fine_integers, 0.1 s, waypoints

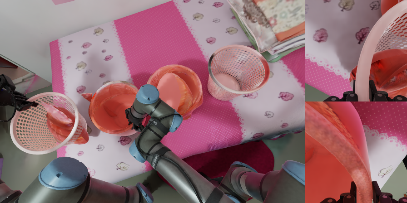R 449 94 252, -13 44 -89, -90 -42 -8, 25. L 652 543 378, 7 -20 -98, -84 -54 4, 17. Camera 286 -77 988, 34 5 -94, -21 -97 -12
44894,9440,25175,-23579,14760,5018,2494,65168,54283,37808,26293,-14315,2404,1666

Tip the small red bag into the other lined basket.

44865,9422,25140,-23585,14764,5009,2476,65932,53093,40808,26222,-14219,2428,43
